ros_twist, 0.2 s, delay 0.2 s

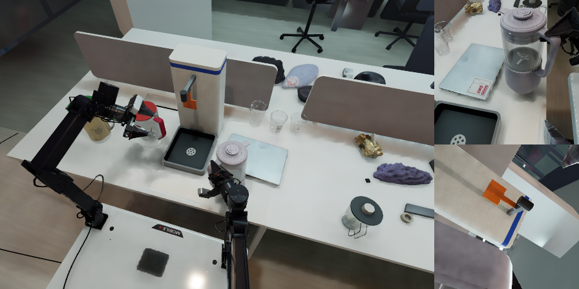R 241 -164 314, 76 65 1, -37 42 83, 24. L 296 92 394, 20 -89 -41, -98 -20 -3, 87. Camera -210 -290 1056, 58 15 -80, 27 -96 1

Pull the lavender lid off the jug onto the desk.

right_twist: {linear: {x: -0.024, y: 0.129, z: 0.010}, angular: {x: 0.00, y: 0.01, z: 0.43}}
right_gripper: {position: 0.000}
left_twist: {linear: {x: -0.003, y: 0.001, z: 0.003}, angular: {x: 0.02, y: 0.00, z: -0.03}}
left_gripper: {position: 0.088}
